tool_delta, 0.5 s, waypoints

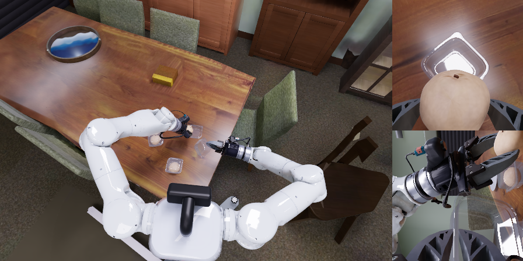R 77 1012 514, -96 -4 27, -4 100 0, 3. L -38 1097 645, 38 87 32, 64 0 -77, 55. Camera 1208, 1 86 51, 100 -1 0

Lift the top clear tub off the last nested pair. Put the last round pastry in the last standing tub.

R498501500500500500497 L519499530500500500499
